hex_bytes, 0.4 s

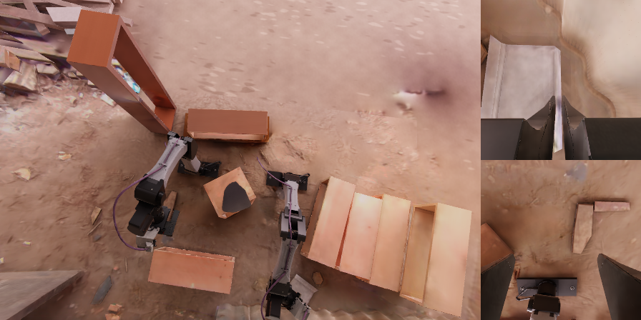R -297 1038 11, -7 89 -46, -99 0 14, 87. L 242 1281 -328, 70 57 -43, -53 1 -85, 6. Camera 1340, 0 97 23, 100 0 0

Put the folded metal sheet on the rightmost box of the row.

80080080080080080000099578C631804841831FFF
